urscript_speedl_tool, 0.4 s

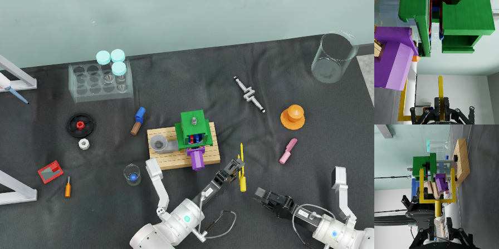R 165 997 313, -87 2 49, 2 100 -1, 20. L 112 963 371, 71 0 71, -1 -100 1, 7. Camera 1083, 0 90 44, 100 0 0

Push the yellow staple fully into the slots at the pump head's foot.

speedl(in_tool([0.000, 0.000, 0.001, 0.00, 0.00, 0.00]), a=5) # right
rq_move(176) # right
speedl(in_tool([0.000, -0.001, -0.001, 0.00, 0.00, 0.00]), a=5) # left
rq_move(255) # left
